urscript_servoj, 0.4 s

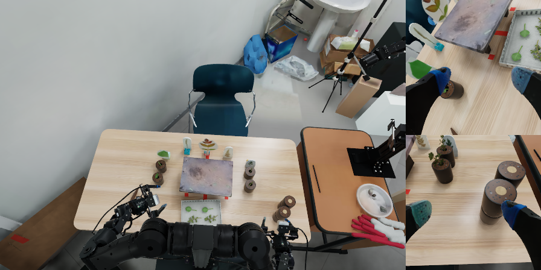R joints -56 22 27 92 27 22 19, 150 -336 153, 91 -4 -42, -4 -100 2, 89. L joints 40 -65 -4 99 -5 -25 -27, 225 191 187, 55 -68 -49, -83 -41 -38, 80. Camera -124 15 1309, 52 0 -85, 4 -100 2
servoj([-0.9709, 0.3898, 0.4661, 1.6080, 0.4646, 0.3782, 0.3398]) # right
rq_move(11) # right
servoj([0.7010, -1.1326, -0.0783, 1.7224, -0.0788, -0.4408, -0.4709]) # left
rq_move(35) # left

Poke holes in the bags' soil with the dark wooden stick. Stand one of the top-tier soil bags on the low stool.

servoj([-0.9325, 0.3805, 0.5149, 1.4734, 0.5458, 0.3860, 0.3656]) # right
rq_move(13) # right
servoj([0.5831, -1.2262, 0.0174, 1.6064, 0.1256, -0.4269, -0.5784]) # left
rq_move(110) # left
